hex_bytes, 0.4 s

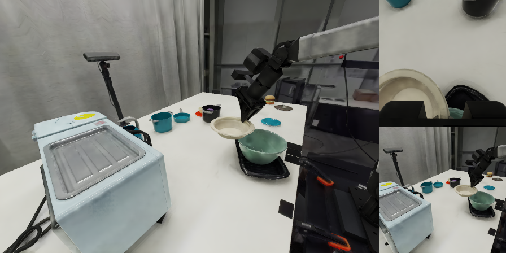R 205 242 510, -38 85 37, 84 15 53, 13. Camera 388, -2 46 89, 100 5 0

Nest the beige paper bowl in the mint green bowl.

6B599270A7DF7CE792D8D
